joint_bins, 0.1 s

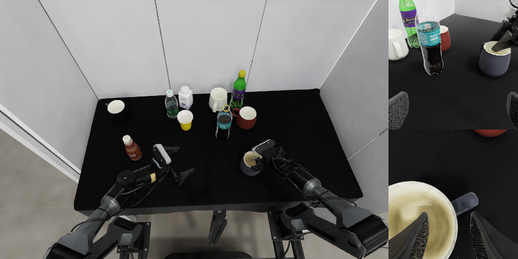R joints 20 59 -24 -15 20 7, 248 -233 85, 62 16 -77, 39 -91 13, 39. L joints -25 55 -26 88 -33 -72, 211 85 188, 47 -81 -35, -86 -50 0, 99. Camera -145 48 965, 53 -1 -85, -7 -100 -3

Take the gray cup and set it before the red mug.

130 112 121 133 151 123 103 128 128 128 128 128 128 255
